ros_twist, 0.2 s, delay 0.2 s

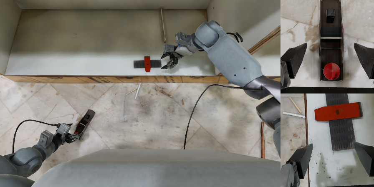R 507 -86 161, 2 50 -87, 100 -4 0, 66. L 160 390 68, 47 -24 -85, -46 -89 1, 73. Camera 114 36 927, 27 0 -96, 0 -100 0

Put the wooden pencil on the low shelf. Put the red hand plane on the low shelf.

right_twist: {linear: {x: -0.127, y: -0.063, z: -0.036}, angular: {x: -0.13, y: 0.04, z: -0.31}}
right_gripper: {position: 0.066}
left_twist: {linear: {x: 0.000, y: 0.000, z: 0.000}, angular: {x: 0.00, y: 0.00, z: 0.00}}
left_gripper: {position: 0.074}
